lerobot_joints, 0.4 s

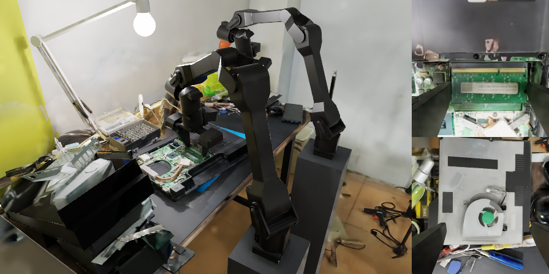R joints -16 115 104 -75 22 77, 365 -399 135, -5 -37 -93, -100 7 3, 79. L joints -27 113 85 -59 6 76, 326 41 53, -2 -11 -99, -97 23 -1, 66. Camera -144 737 594, 45 -73 -51, -85 -53 0
{"right_j1.pos": -15.8, "right_j2.pos": 115.4, "right_j3.pos": 103.7, "right_j4.pos": -75.1, "right_j5.pos": 21.6, "right_j6.pos": 77.5, "right_grip.pos": 92, "left_j1.pos": -27.3, "left_j2.pos": 113.5, "left_j3.pos": 84.6, "left_j4.pos": -59.4, "left_j5.pos": 5.9, "left_j6.pos": 75.8, "left_grip.pos": 77}

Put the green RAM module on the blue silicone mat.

{"right_j1.pos": -15.8, "right_j2.pos": 115.4, "right_j3.pos": 103.7, "right_j4.pos": -75.1, "right_j5.pos": 21.6, "right_j6.pos": 77.5, "right_grip.pos": 93, "left_j1.pos": -23.2, "left_j2.pos": 111.7, "left_j3.pos": 84.5, "left_j4.pos": -60.8, "left_j5.pos": 10.8, "left_j6.pos": 79.5, "left_grip.pos": 71}
